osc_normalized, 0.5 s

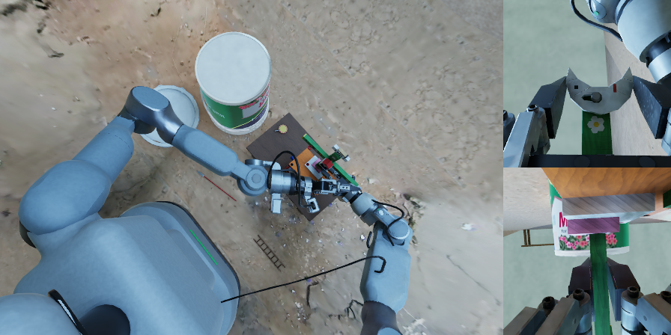R 541 -45 328, -2 96 -27, -100 -2 0, 12. L 528 -153 445, 71 -71 -3, -2 2 -100, 55. Camera 274 3 1205, 9 11 -99, 77 -64 0

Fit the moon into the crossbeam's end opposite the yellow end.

[0.000, 0.000, 0.000, 0.000, 0.000, 0.000, 0.93, -0.011, 0.000, -0.032, 0.000, -0.001, 0.000, 0.72]
